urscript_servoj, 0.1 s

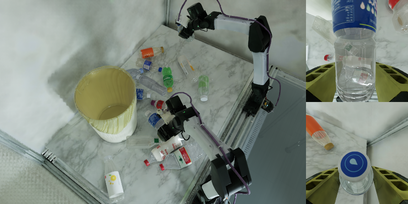R joints -6 115 97 -25 9 -30, 549 -412 177, 68 -26 -68, 13 -88 46, 61. L joints -30 87 65 -53 -13 -12, 288 174 122, 32 6 -95, -28 -95 -15, 60. Camera 128 518 1029, 29 -42 -86, -83 -56 -1
servoj([-0.0966, 2.0134, 1.6952, -0.4402, 0.1573, -0.5311]) # right
rq_move(89) # right
servoj([-0.5210, 1.5138, 1.1268, -0.9257, -0.2288, -0.2087]) # left
rq_move(89) # left

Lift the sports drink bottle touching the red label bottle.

servoj([-0.1938, 2.0565, 1.7162, -0.2128, 0.0168, -0.2226]) # right
rq_move(108) # right
servoj([-0.5168, 1.5070, 1.1214, -0.9187, -0.2353, -0.2081]) # left
rq_move(108) # left
